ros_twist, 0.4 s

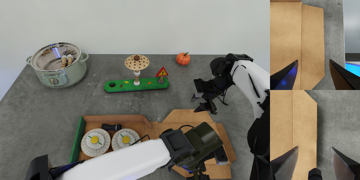R 446 -290 65, 2 33 -95, 100 0 2, 48. L 198 -232 78, 1 -48 -88, -100 -1 0, 48. Camera 73 -34 605, 65 0 -76, 0 -100 0

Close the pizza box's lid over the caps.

right_twist: {linear: {x: 0.001, y: 0.000, z: 0.001}, angular: {x: 0.00, y: 0.00, z: 0.00}}
right_gripper: {position: 0.049}
left_twist: {linear: {x: -0.001, y: -0.001, z: -0.001}, angular: {x: 0.00, y: 0.00, z: 0.00}}
left_gripper: {position: 0.049}
